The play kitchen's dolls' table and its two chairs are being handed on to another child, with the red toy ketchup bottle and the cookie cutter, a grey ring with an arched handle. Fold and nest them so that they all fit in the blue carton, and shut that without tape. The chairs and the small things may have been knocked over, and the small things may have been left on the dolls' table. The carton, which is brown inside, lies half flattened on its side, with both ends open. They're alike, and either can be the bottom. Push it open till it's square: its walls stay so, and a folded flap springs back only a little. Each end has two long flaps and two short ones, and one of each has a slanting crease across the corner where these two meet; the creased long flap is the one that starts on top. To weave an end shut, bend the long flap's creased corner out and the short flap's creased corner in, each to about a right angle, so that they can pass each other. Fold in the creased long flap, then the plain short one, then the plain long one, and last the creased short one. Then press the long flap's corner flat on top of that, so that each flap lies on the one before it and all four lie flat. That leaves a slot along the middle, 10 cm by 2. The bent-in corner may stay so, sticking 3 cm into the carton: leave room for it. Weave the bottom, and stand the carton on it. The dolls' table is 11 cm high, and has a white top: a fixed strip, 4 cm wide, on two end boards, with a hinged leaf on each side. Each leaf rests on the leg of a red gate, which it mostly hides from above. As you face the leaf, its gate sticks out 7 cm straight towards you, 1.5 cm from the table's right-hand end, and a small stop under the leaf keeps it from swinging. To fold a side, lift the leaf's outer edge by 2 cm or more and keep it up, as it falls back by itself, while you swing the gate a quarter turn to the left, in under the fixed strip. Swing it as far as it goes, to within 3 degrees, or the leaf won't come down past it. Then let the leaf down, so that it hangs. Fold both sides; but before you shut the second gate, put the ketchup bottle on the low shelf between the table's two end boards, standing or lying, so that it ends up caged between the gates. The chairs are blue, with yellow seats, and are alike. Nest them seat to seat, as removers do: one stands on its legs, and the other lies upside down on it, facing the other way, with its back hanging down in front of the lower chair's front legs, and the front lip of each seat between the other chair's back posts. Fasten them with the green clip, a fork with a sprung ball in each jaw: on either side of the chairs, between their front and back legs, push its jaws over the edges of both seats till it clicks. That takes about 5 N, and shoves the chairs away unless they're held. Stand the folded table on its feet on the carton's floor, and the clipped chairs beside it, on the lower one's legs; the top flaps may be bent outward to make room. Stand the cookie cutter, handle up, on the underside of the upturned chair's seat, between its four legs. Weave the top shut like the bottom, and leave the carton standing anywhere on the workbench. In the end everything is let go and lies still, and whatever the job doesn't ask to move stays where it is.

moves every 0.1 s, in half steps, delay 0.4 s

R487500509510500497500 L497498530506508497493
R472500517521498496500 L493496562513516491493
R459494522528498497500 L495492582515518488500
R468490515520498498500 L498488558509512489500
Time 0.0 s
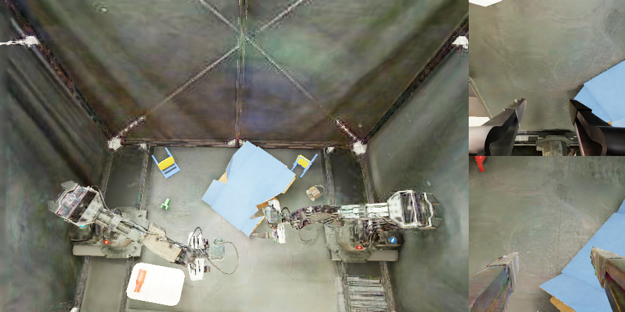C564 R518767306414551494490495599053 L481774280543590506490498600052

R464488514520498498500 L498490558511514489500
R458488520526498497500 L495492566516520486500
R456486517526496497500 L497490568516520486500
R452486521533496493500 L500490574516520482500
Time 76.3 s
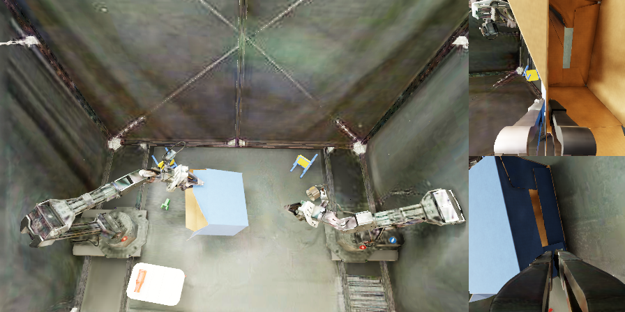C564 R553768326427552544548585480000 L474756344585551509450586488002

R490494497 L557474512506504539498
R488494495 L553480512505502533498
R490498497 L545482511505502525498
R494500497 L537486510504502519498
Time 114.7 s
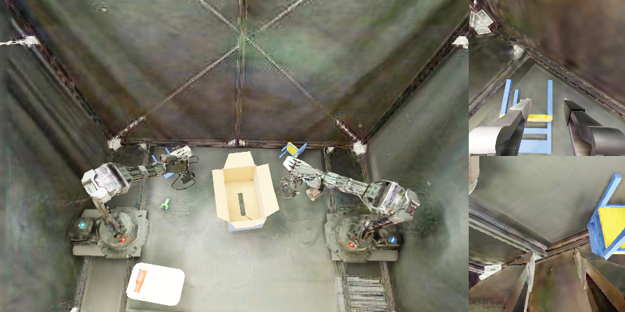C564 R578781372530588536422501563028 L428788394458572556580500560040

R468520557484512518500 L495512512
R469528549488508517500 L486524521
R478520534493506511500 L486526519
R488522521497502508500 L486528515
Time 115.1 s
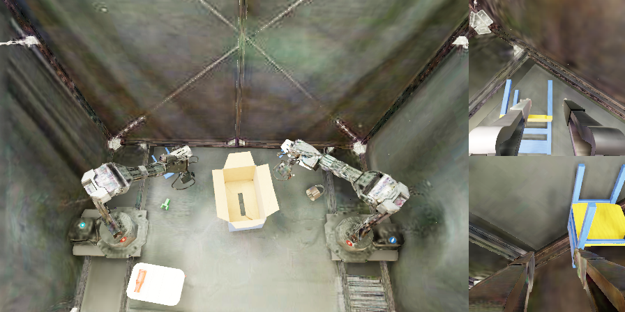C564 R573779384522595523427501569028 L428788394458571556580500560040

R493524513 L489528511
R497526512 L487530511
R499520506 L489524507
R500516504 L491520505
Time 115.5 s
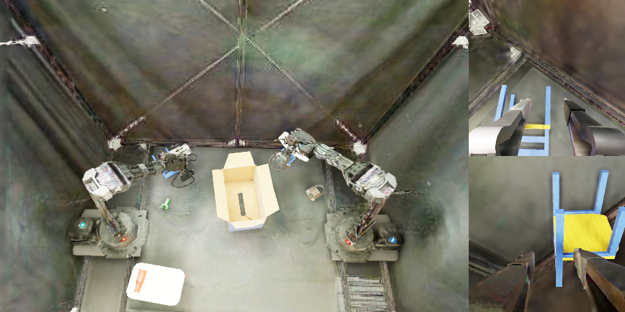C564 R570785391517598514431501573028 L427790397459571557580498560040

R502516502 L494518503
R502516502 L492518503
R502516504 L492518503
R502518502 L492520503
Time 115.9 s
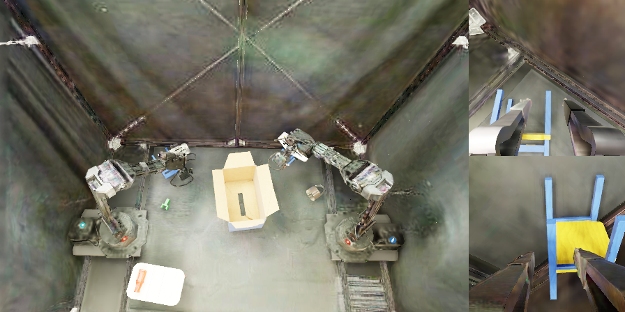C564 R570789392515598514431500573028 L425793399459571557580498560040

R502516502 L492520503
R502512502 L494516503
R502506502 L494514499
L496512498
